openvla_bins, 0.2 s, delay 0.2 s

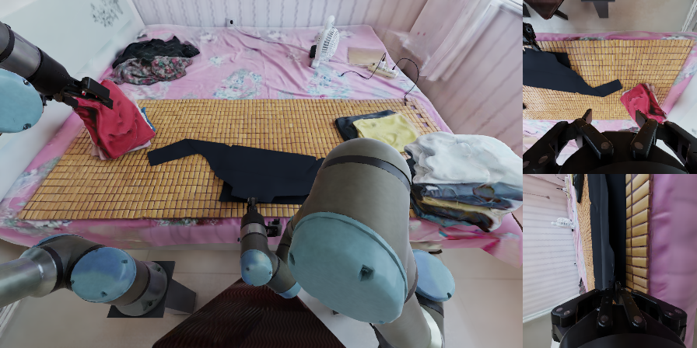R -39 103 786, -9 -41 91, -9 91 40, 9. L -438 -182 563, 1 15 99, -100 -1 1, 88. Camera 759, 0 -59 -81

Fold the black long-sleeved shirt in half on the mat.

128 128 127 128 128 128 117 128 128 128 128 128 128 255
